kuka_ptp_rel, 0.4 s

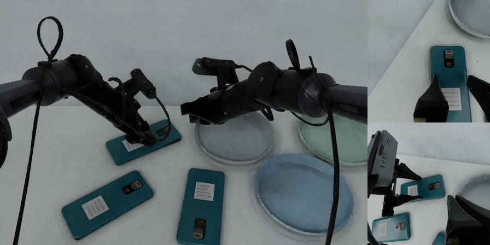R joints 23 128 -97 37 25 -21, 511 -11 82, 48 49 -72, 37 -86 -34, 6. L joints -10 137 -110 -34 51 69, 517 101 32, 22 -47 -85, -89 -46 2, 55. Camera 27 20 524, 72 -1 -69, -1 -100 0

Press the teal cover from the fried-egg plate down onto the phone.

R: PTP_REL {A1 3.10, A2 6.42, A3 -9.01, A4 -6.61, A5 0.75, A6 8.81}
R: GRIP(5.9)
L: PTP_REL {A1 4.93, A2 -1.15, A3 5.30, A4 -9.07, A5 3.47, A6 9.98}
L: GRIP(6.3)
